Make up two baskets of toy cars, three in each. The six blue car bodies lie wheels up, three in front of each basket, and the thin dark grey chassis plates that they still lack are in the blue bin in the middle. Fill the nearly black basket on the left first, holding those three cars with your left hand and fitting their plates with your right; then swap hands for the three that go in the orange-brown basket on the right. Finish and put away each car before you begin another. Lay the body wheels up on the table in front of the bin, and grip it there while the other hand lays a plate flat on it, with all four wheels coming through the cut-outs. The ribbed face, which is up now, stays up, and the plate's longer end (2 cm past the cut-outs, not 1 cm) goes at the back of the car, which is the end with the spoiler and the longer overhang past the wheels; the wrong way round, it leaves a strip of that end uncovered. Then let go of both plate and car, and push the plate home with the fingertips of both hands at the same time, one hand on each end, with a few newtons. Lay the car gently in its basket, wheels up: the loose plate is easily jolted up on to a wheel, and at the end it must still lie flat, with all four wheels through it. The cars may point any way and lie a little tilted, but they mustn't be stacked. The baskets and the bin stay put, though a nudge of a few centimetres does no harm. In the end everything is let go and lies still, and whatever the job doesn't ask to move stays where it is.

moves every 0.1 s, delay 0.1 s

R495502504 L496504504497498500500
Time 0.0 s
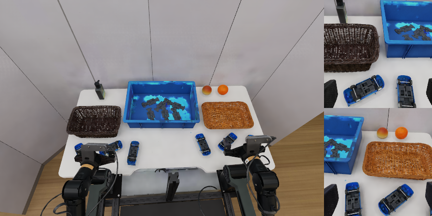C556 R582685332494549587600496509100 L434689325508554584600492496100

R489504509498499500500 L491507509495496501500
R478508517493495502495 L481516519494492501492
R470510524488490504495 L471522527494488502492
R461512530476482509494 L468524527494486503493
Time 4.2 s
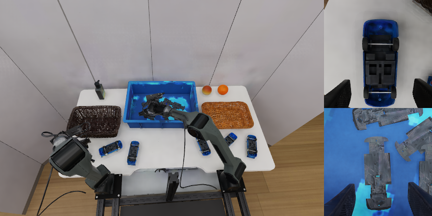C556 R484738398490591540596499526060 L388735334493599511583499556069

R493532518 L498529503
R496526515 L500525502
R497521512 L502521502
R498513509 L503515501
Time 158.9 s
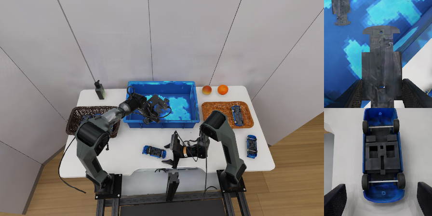C556 R503748336419558511515503599081 L486714376524595519567498426043

R499500502502500501490 L485502462505527497490
R499498502501500501486 L486507464505527497490
R499498502501500501490 L487510465504527497490
R499498502501500501486 L489513468504527496490
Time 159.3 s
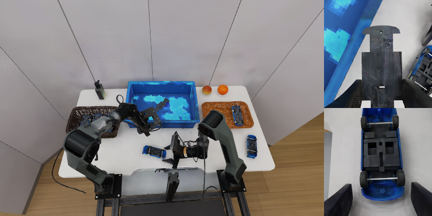C556 R503749336419557511515502599065 L480718361530595510541496409043

R499498501501500501490 L491516469505528496490
R499498501501500501484 L494519471505528497490
R499498501501500501487 L497522472505529497490
R499498500500500498492 L503524476505526497490
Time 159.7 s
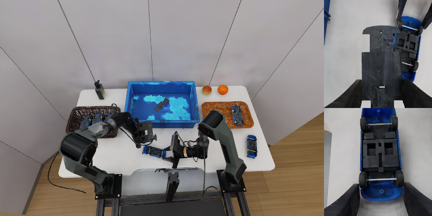C556 R503749336419557512515502599049 L476726349534594499510495401043

R499496500499500496492 L508527479504523498490
R498494501498501489492 L513524486504515498490
R497491501497501484490 L516520490503510499490
R496491502496501482490 L515512496503505499490
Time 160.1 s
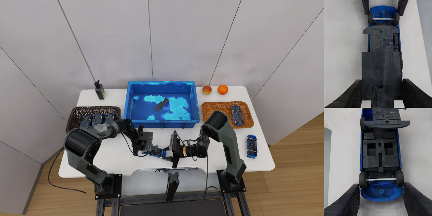C556 R503748336423562511515500599049 L478735342534594492486497401043

R497492502495501482490 L512507498503502499490
R498494501496501486490 L507502499
R499496499497501490490 L504500501
R500498499499500494490 L503499501
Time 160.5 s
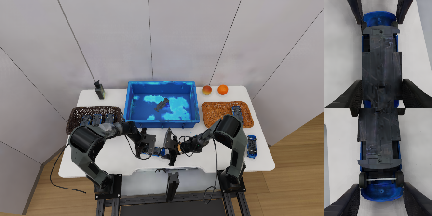C556 R501745337435575510516501599049 L481738341534594492484498401043

R501499499499500497490 L503499501
L503499501
L502498501
L502499501
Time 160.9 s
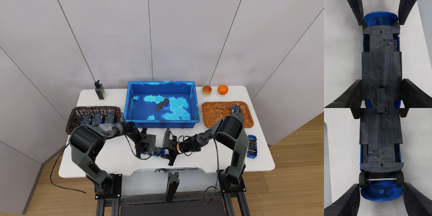C556 R501745337437577509516502599049 L481738341534594493484498401043

hold
L501498500
hold
hold
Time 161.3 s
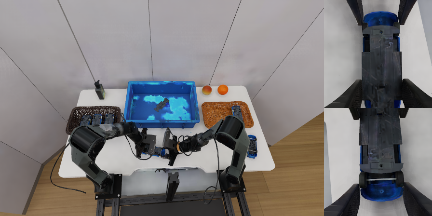C556 R502745337437577509516502599049 L481738341534594493484499401043

hold
hold
hold
hold
hold
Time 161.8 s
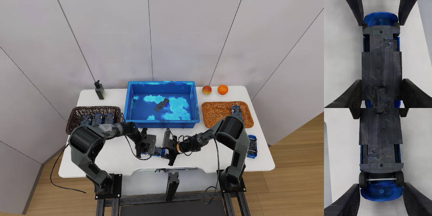C556 R502745337437577509516502599049 L482738341535594494484499401043

hold
R500501500 L503502499
L506503498
R500502500 L509505498499499500490
R500503500 L510508498
R500502500 L511508498498497501490
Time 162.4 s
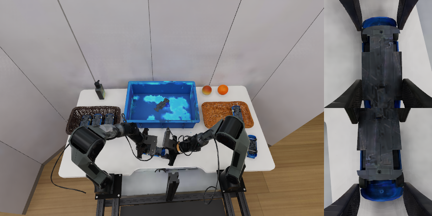C556 R502745337437577509516502599049 L483738340535593494482500402043

R500502500 L511507498498497501490
R500502499 L508506500
R500502499 L505506502
R500502500 L503507503
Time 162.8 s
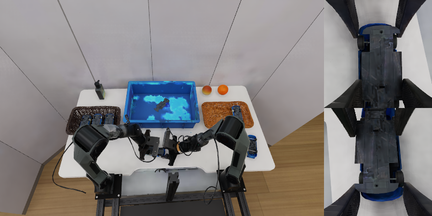C556 R502745337437577509516501599049 L486740339535594493484499401043

R500502500 L503508502
R500502499 L502509501
L501508501
L501506501
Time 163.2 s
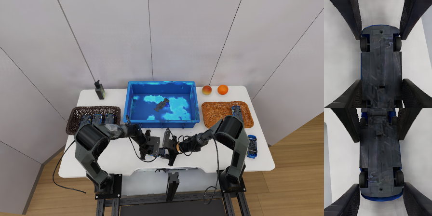C556 R501745337437577509516502599049 L486741340535593494485499401043

L500505500
L500504500
L500504500
L499504500
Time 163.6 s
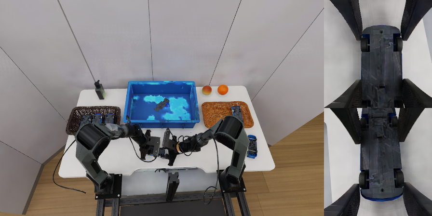C556 R501745337437577509516502599049 L487742340535593494485499401044

L500503500
hold
hold
hold
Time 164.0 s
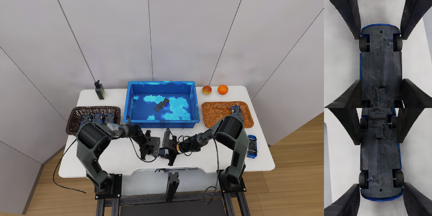C556 R501745337437577509516502599049 L486743340534594493485498401044

L500500501500500500514
L500499501500500500509
L500495501500500500512
R501500500 L501492501500500500507
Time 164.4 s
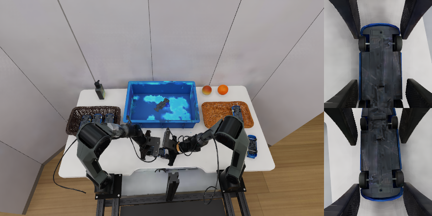C556 R501745337437577509516502599049 L486743339534594493486498401054

R501499500500500499515 L500487500500500500506
R501499500500500499515 L499482499
R499491500500500500512 L496480499
R496481501 L493480500
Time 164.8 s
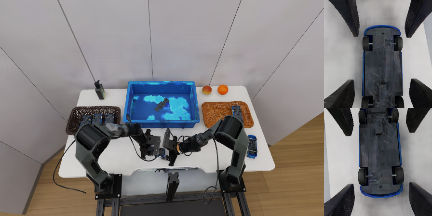C556 R503746337440579509516501599063 L487740340534594493486498401061

R493476502501500503500 L488485501501501500500
R491474503501500504500 L485490503
R488478504502500505500 L486494502
R487482504502500505500 L487496500
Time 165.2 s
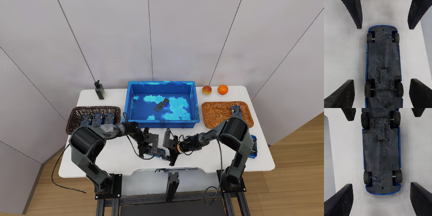C556 R503743336441581508516502599065 L484737341535594494486499401061

R488485504502500505500 L491497498
R489486505502501505500 L493497497
R489486505502501505500 L495497496
R489486505501501505500 L495497496
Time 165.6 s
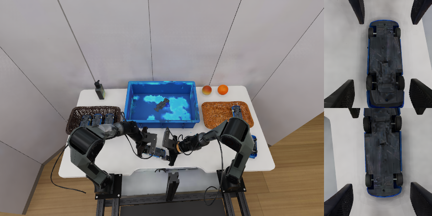C556 R503743336441581508516502599065 L483736342535594494486499401061

R490486505502500505500 L496497496
R491486505502500505500 L496497496
R493489503501500504500 L496498497
R494493502501500503500 L497499498
